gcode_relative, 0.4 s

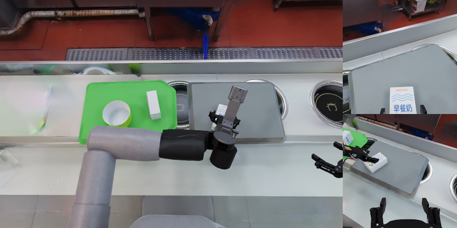R 262 -420 353, 74 32 -59, 41 -91 1, 70. L 440 -183 211, 65 -26 -71, -37 -93 0, 70. Camera 140 9 949, 39 1 -92, -2 -100 -2

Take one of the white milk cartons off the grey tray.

T2 G91 G1 X1.4 Y-2.4 Z-16.0 A-0.1 B-0.4 C0.4 S70.4
